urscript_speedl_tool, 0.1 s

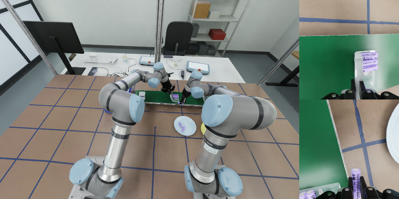R 292 830 688, -15 99 1, -27 -3 -96, 14. L 202 803 776, 42 90 -3, 90 -43 -7, 9. Camera 936, 1 75 66, 100 -2 0

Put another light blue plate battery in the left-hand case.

speedl(in_tool([-0.032, -0.064, -0.007, -0.01, -0.08, -0.19]), a=5) # right
rq_move(255) # right
speedl(in_tool([0.000, 0.000, 0.000, 0.00, 0.00, 0.00]), a=5) # left
rq_move(255) # left
